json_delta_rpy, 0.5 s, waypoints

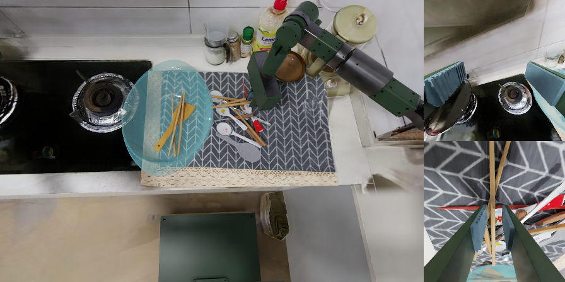R 560 -151 39, -2 6 -100, -99 -15 1, 21. L 458 377 419, 93 2 -36, -10 -95 -31, 86. Camera 226 19 682, 29 -4 -96, -3 -100 3

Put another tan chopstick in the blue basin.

{"right": {"position": {"x": 1.6, "y": 1.3, "z": -6.1}, "rotation": {"roll": 0.3, "pitch": -0.3, "yaw": -0.1}, "grip": 0.00}, "left": {"position": {"x": 0.3, "y": 0.2, "z": 0.0}}}
